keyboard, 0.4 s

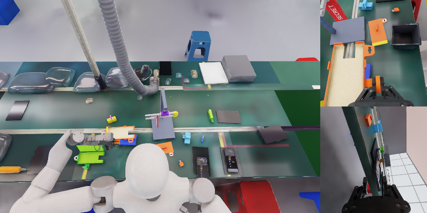R 279 1229 158, 6 11 99, 17 -98 10, 31. L -255 1021 389, 69 70 18, 9 15 -98, 8. Camera 1244, 1 84 55, 100 -2 0

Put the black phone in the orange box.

R> d20 f4 w7 i4 e6 l8 L> x8
